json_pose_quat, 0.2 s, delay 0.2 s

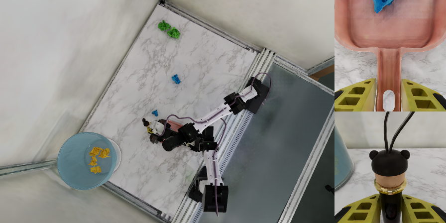R 405 167 187, 92 2 -40, 2 -100 0, 22. L 173 121 44, 42 7 -90, 15 -99 -1, 25. Camera 282 197 1344, 7 -12 -99, -87 -49 0
{"right": {"position": [0.405, 0.167, 0.187], "rotation": [0.006, -0.835, -0.009, -0.550], "gripper": 0.022}, "left": {"position": [0.173, 0.121, 0.044], "rotation": [0.020, -0.972, -0.075, -0.220], "gripper": 0.025}}

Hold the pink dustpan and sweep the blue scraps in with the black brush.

{"right": {"position": [0.374, 0.143, 0.192], "rotation": [-0.057, -0.833, 0.064, -0.547], "gripper": 0.000}, "left": {"position": [0.170, 0.123, 0.041], "rotation": [0.029, -0.975, -0.068, -0.211], "gripper": 0.014}}
